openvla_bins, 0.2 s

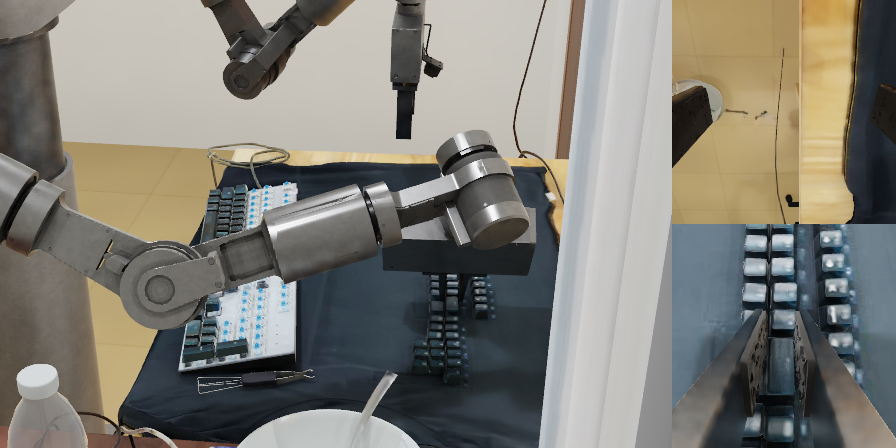R 141 79 1340, 5 46 88, 100 3 -7, 14. L 111 -168 1750, -1 89 46, -11 46 -88, 94. Camera 713, 0 -89 -46

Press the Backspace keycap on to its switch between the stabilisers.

129 119 124 128 128 128 27 128 128 128 128 128 128 255
